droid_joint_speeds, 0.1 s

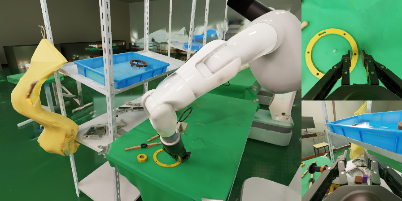R joints 45 -33 -52 78 16 -46 -57, 482 -105 279, 67 74 1, 74 -67 2, 41. L joints -92 20 108 -35 30 82 51, 221 353 21, 2 -58 -82, -100 -4 0, 25. Camera 2 988 551, 47 -81 -35, -86 -51 0

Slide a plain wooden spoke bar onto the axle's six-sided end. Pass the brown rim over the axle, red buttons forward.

[0.73, 0.46, -0.31, 0.13, -0.30, 0.10, 0.75, 0.57, -0.15, 0.04, 0.00, 0.43, 0.08, 0.43, 0.17, 0.72]
